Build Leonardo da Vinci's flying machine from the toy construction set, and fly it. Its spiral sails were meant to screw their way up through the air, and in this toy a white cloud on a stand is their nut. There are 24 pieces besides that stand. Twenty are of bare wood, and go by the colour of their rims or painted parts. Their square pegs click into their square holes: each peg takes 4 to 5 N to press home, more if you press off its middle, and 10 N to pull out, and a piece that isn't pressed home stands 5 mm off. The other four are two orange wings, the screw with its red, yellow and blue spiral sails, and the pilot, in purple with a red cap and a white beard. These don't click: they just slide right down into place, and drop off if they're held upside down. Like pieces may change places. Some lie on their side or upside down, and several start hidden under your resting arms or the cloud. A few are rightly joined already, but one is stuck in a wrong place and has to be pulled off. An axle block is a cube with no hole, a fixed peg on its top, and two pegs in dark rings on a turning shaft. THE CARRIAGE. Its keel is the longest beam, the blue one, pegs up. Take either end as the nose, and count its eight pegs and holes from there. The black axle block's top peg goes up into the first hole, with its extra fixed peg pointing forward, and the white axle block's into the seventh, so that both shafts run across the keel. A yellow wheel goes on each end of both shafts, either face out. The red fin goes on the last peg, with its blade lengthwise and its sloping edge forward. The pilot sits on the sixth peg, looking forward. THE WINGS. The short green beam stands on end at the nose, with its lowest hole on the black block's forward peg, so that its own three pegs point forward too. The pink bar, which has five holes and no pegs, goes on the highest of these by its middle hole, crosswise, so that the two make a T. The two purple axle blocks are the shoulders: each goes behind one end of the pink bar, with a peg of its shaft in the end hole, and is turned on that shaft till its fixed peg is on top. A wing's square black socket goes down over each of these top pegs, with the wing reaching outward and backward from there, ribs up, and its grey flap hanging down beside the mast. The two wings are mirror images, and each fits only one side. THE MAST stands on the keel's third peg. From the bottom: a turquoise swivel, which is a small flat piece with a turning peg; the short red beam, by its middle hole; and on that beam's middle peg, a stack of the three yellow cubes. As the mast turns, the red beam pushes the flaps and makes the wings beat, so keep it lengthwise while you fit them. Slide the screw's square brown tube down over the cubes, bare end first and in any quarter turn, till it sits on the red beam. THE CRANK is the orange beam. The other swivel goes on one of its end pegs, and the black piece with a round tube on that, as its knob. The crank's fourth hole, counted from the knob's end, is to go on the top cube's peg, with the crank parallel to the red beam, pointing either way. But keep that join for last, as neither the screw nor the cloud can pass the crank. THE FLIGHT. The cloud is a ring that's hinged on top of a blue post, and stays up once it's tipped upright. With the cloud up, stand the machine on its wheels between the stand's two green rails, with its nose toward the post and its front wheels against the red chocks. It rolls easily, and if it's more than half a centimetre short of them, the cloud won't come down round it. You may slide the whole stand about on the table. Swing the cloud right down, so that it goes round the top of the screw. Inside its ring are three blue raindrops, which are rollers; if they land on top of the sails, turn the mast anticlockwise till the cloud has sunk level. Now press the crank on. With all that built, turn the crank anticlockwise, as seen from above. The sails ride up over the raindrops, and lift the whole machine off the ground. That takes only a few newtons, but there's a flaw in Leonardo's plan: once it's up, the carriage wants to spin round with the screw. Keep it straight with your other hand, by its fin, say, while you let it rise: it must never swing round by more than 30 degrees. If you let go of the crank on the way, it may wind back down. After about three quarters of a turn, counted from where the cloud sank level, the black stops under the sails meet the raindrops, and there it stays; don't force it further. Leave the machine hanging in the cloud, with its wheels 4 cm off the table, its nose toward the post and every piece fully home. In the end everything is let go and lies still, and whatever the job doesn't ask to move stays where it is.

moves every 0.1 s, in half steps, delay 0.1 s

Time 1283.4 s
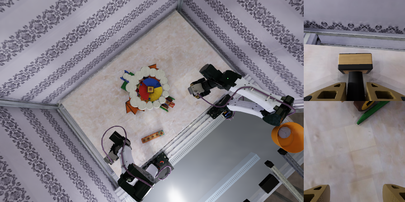C583 R562710288454587481460499592050 L428734180441555441429499570018

L502502501501500498483
L502482501
L502462501
L522446514513504487490
L542430528527508481490
L557426540535512474490
L572438542535514467490
L586456541535516459490
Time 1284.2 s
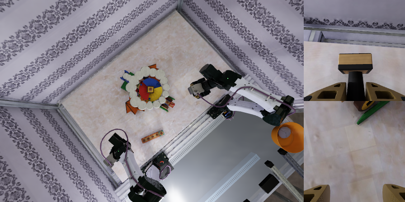C583 R562710288454587481460499592050 L434724184444568453433495574018

L594464537534514456490
L597466540536512454490
L597464543537512456490
L599466544537510456490
L603466542537508456490
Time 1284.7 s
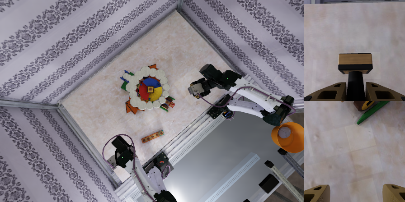C583 R562710288454587481460499592050 L449719191460588475439495579018

L605466543536508454490
L605466543536508454490
L606468545537506453490
L606466545536506451490
L608466546536506451490
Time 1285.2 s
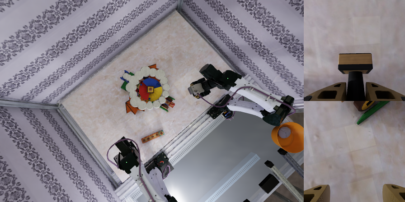C583 R562710288454587481460499592050 L464716198482598493444495582018

L606466547536506451490
L609466547535506449490
L609466547535506449490
L609466547534508447490
L609466547534510447490
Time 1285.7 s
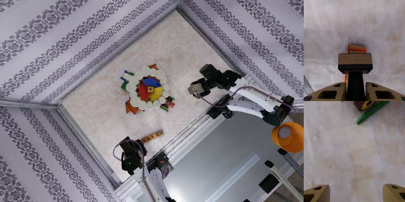C583 R562710288454587481460499592050 L483714207512598513449495586018

L610472546529510446490
L610476543526512444490
L610484540525512442490
L600488540522512446490
L578490534519508456490
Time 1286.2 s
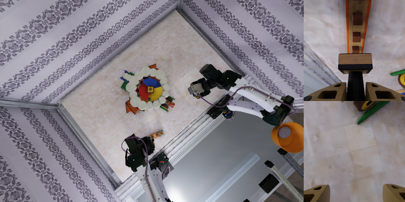C583 R562710288454587481460499592050 L500713214541588522457497590018

L565490534517506462490
L557492532517504464490
L555494528513504466490
L548494524512502471490
L539494522511502475490
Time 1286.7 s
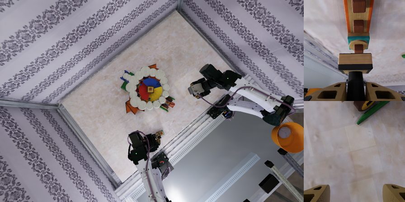C583 R562710288454587481460499592050 L508715218556579525462499592018

L531496519510500479490
L528498516508500481490
L525496511507500482490
L522498508506498484490
L519500508504498485490
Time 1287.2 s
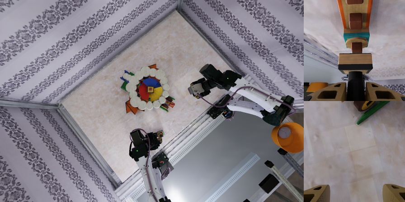C583 R562710288454587481460499592050 L510717219560575526462498593018

L518498507503498487490
L516492509503498490490
L516488509503498490490
L517486504503498490490
L517486504502498488490
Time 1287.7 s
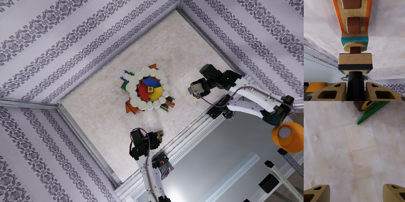C583 R562710288454587481460499592050 L511719220561575527462498593018

L519486503502500488490
L519486503502500488490
L519486503502500488490
L519486503502500488490
L519486503502500488490
L514488502501498490490
L509492502501498493490
L504494501
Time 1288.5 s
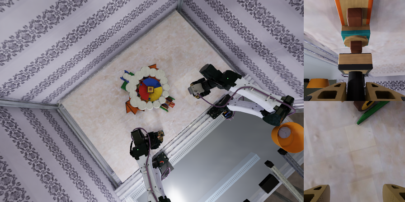C583 R562710288454587481460499592050 L512718220564572527462498593018

L503496500
hold
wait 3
L499502502500496500490
L496506502500492500490
L495508506500492500490
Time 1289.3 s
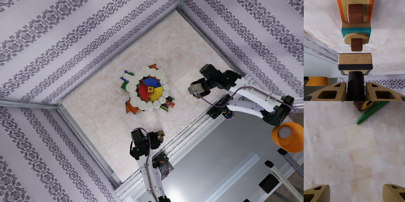C583 R562710288454587481460499592050 L513718220564572527461499592018

L494508508503492500490
L494502510504494501490
L495502506
L495498506
L496498505
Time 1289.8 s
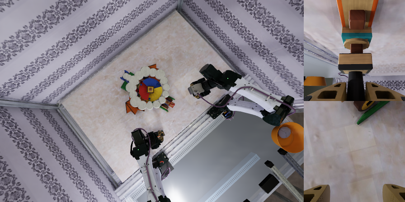C583 R562710288454587481460499592050 L513719221564571529459500591018

L496498505
L496498505
L496498505
L497498503
L497498503
L495498503
L495498503
L496498502
L497498503
L497498503
L497498503
L496498502
L496498502
L497498503
L497498503
L497498503
L497498503
L496498502
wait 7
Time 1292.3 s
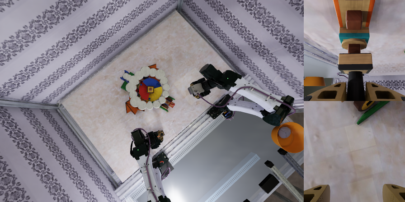C583 R562710288454587481460499592050 L512719221563571530458499591018

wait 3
L501502498498500499490
L501504498
L500508497496500499490
L500510497
L500510497493500499490
L500512497493500499490
L498512496493500499490
L498512496493500499490
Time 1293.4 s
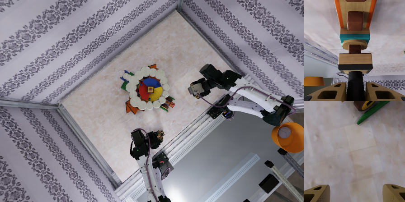C583 R562710288454587481460499592050 L512719221564571530458500591018

L498512496493500499490
L498512496493500499490
L500510497494500500490
L500510497494500500490
L500510497494500500490
L500510497494500500490
L500510497494502500490
L500510497
L498508499
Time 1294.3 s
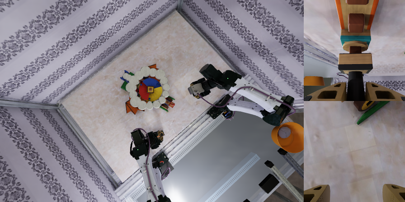C583 R562710288454587481460499592050 L512720221564571529457501590018

L497508497
L497508497
L497508497
L497506497
L497506497
L497506497
L497506497
L497506497
L497506497
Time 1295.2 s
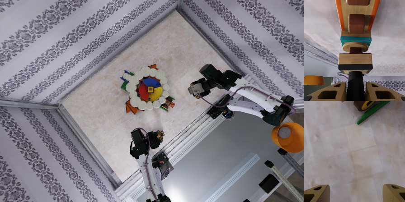C583 R562710288454587481460499592050 L512720221565571528457502590018

L498504499
hold
hold
hold
hold
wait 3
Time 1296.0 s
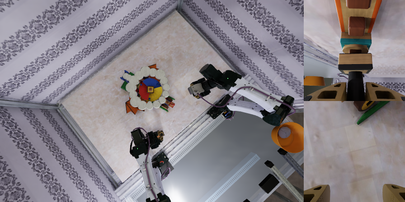C583 R562710288454587481460499592050 L512721220564572528458503591018

hold
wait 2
L495512493500502506490
L493526484503504513490
L488538477496504517490
L486550470492504519490
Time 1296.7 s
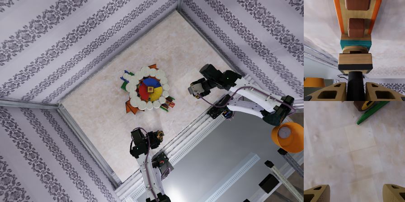C583 R562710288454587481460499592050 L512721220563572528458501591018

L481554466486502522490
L478558461482502524490
L480556462481502523490
L480556462481502523490
L488538474490500515490
L495522488496500507490
L500510494503500503490
L506500502507500498490
L504500501507500498490
L504502501506500500490
L503502500
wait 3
L503502500
hold
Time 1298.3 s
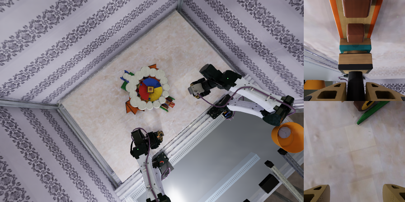C583 R562710288454587481460499592050 L512722220562573529459499591018

hold
hold
hold
hold
hold
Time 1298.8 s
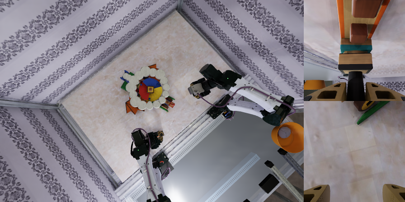C583 R562710288454587481460499592050 L512722220563572530459497591018

hold
hold
R500500500500500500515 L501502498498500499525
R500500500500500500515 L500502497500500500525
R500500500500500500509 L501502498498500499521
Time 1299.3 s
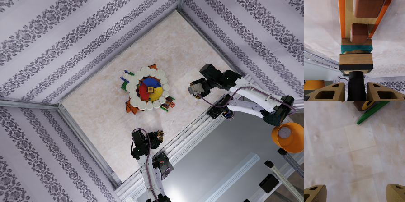C583 R562710288454587481460499592061 L512723220563572530459498591031

L499498502
L499494504
L499494504
R492486488500496497500 L487482500
R481472476500494497500 L475470492
R465458460501488496500 L466442490505502507500
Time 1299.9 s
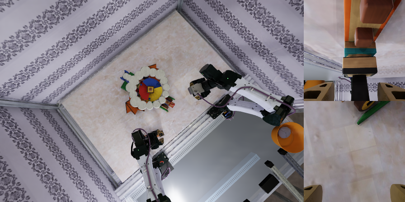C583 R561709287454587480459499591065 L512723219563572530459498591041

R454454449501486493500 L465418492510506513500
R459464452501488490500 L474414491513508516500
R460474451501492490500 L472412484510508519500
R457480448502494488500 L470414480506506518500
R451480443502492491500 L464410480506504521500
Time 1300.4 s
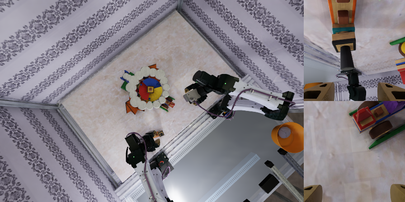C583 R552701275459588474445499584065 L504709220555574537460485590041

R444484442504494493500 L461410481508502522500
R443488444504496493500 L458412478506502524500
R440490444504498495500 L458416478505502522500
R434492445 L451420480504500524500
R431494445504504501500 L449424480504500524500
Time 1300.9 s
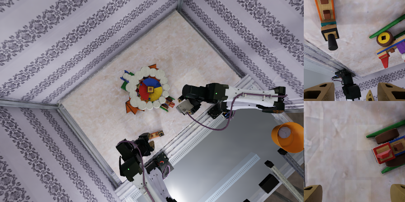C583 R543699262467590471438502578065 L495695220544578544461473588041

R424494444505504504500 L446428481501500524500
R420496443505506507500 L440436484499500523500
R417498441506508508500 L433444486498500524500
R417500441505510509500 L431450486498498524500
R414504441504512511500 L424462488497500526500
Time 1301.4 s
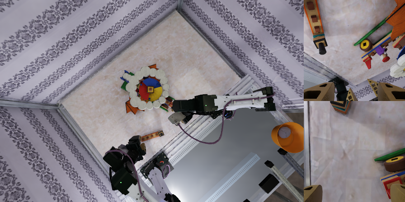C583 R532700248470591472436503576065 L480681219528582549462462584041

R414508441504516511500 L418474492497502526500
R414510441502516510500 L416484492497502526500
R411512438501518511500 L416506495497506529500
R411514438500518513500 L416522497497508531500
R412518440501520514500 L415532502499512533500
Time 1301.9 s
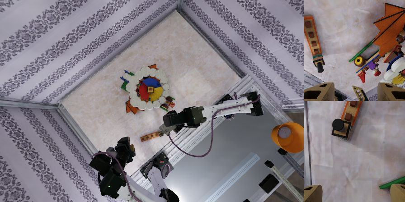C583 R522704237469591474439502579065 L468680218518586548465460585041

R414522438500520516500 L424544504499512533500
R414526438498522514500 L435554503498514530500
R414528441497522516500 L445552503500514528500
R414536441497524516500 L452542504499514526500
R415540442496526517500 L458534507499514526500
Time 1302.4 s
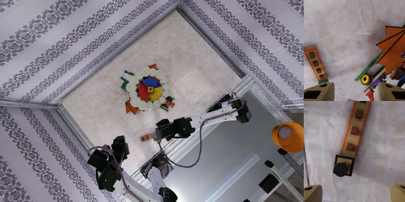C583 R511711225466591476445501584065 L459691217510588546476457587041

R419540445496526517500 L465526507499512523500
R433524459497520516500 L471516507500510518500
R439520467497520516500 L475506505500506516500
R442516472496518517500 L478498505501504511500
R445522472497516516500 L483498504499504510500
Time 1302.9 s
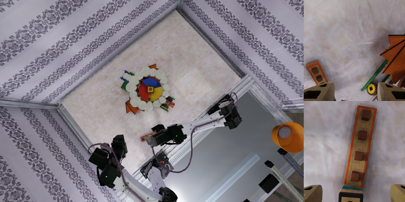C583 R502719218461590478454502589065 L456695218506589546483456588041

R451524472498514514500 L485496503501504508500
R457518474498512514500 L487496503499504507500
R460512477498512514500 L487496503499504507500
R460508479498510514500 L487498503499504507500
R461512481498510514500 L487496503499502507500
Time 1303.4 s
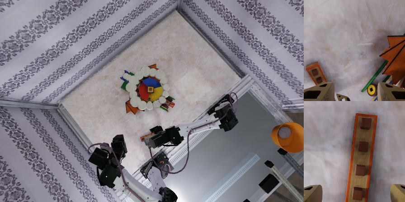C583 R499723215459589479459502591065 L455695218505589546484455588041

R463516482500510513500 L487498503499502507500
R464516480500510513500 L487498503499502507500
R467514483501508511500 L487498500499502507500
R469510484501506511500 L489496501499502507500
R470504486501506511500 L487496503499502507500
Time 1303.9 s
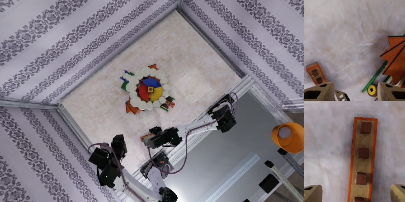C583 R498726215458589480461502592065 L455696218505589546484455588041

R470500486500506513500 L487496503499502507500
R470500486500504513500 L487496503500502506500
R473500485499504510500 L486496501500502506500
R475502487499504510500 L487496503500502506500
R475502487499504510500 L489496504500502506500
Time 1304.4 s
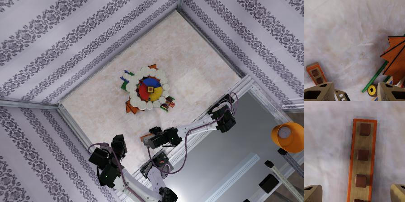C583 R497725214457588480461502592065 L455696218505589546484455588041

R476504488499504510500 L489496504500502506500
R476504488499504510500 L489496504500502506500
R476504488499504510500 L489496504500502506500
R478504486501504508500 L489496504500502506500
R478504486501504508500 L490496502500502506500
R481504489501504508500 L492496501
R482500490501504508500 L492496501
R481498492501504508500 L494496500
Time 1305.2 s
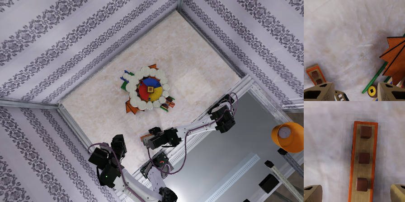C583 R496726214456588480462502592065 L455695218504589546485455588041

R484500491501502508500 L494496500
R484500491501502508500 L494496500
R484500491502502507500 L494496500
R485502493500502506500 L494496500
R485502493500502506500 L494496500
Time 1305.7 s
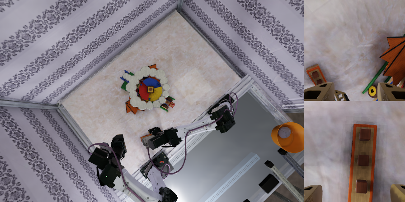C583 R496726214456587480462501592065 L455696218504589546486455588041

R486500491500502506500 L494496500
R486502491500502506500 L496496502
R485502493500502506500 L496496502
R485502493500502506500 L496496502
R485502493500502506500 L496496502
R480498493502504510500 L496496502
R474494497503506513500 L496496502
R475494495501506511500 L496496502
R478494495501506508500 L499496502
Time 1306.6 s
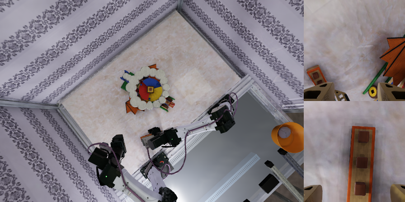C583 R495726214454587481463500593065 L454695218504589546486455588041

R474512499500512506500
R471526504499516504500
R471536507499516502500
R472534505499512502500
R469524503499510504500
